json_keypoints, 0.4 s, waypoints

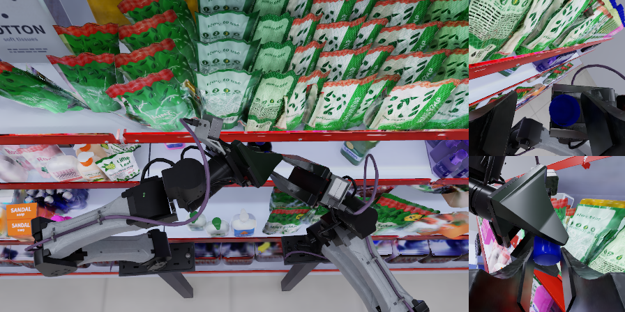R 97 -70 418, 22 73 65, 78 -53 33, 30. L 118 -56 419, 63 -77 -3, -55 -47 69, 74. Camera -232 28 1178, 42 -3 -91, -7 -100 0
{"right": {"points": [70.2, -157.7, 340.6, 77.3, -56.9, 409.9, 115.9, -83.2, 426.5]}, "left": {"points": [42.3, 36.8, 422.2, 92.3, -78.3, 451.4, 143.9, -34.0, 386.7]}}

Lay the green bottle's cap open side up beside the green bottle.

{"right": {"points": [72.0, -157.6, 338.2, 90.9, -64.1, 411.6, 106.5, -74.6, 418.2]}, "left": {"points": [39.7, 40.5, 427.2, 84.5, -75.7, 460.4, 138.4, -35.7, 394.9]}}
